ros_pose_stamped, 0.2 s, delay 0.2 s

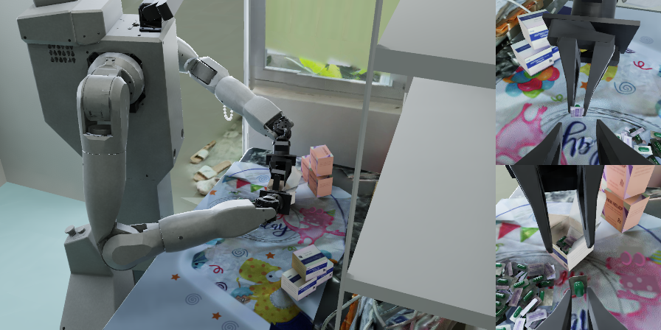R 463 -7 134, 13 88 -45, 99 -15 -2, 12. L 462 38 163, 2 -90 -43, -100 -3 1, 28. Camera 513 -1538 1311, -8 82 -56, 100 10 0
right_pose: {position: {x: 0.4631, y: -0.0074, z: 0.1343}, orientation: {x: -0.648, y: -0.551, z: -0.393, w: 0.348}}
right_gripper: {position: 0.0122}
left_pose: {position: {x: 0.4622, y: 0.0384, z: 0.1632}, orientation: {x: 0.610, y: -0.587, z: 0.378, w: 0.375}}
left_gripper: {position: 0.0285}

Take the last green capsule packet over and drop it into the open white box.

right_pose: {position: {x: 0.4627, y: -0.0033, z: 0.1389}, orientation: {x: -0.648, y: -0.554, z: -0.393, w: 0.345}}
right_gripper: {position: 0.0000}
left_pose: {position: {x: 0.4673, y: 0.0348, z: 0.1680}, orientation: {x: 0.596, y: -0.599, z: 0.379, w: 0.379}}
left_gripper: {position: 0.0301}
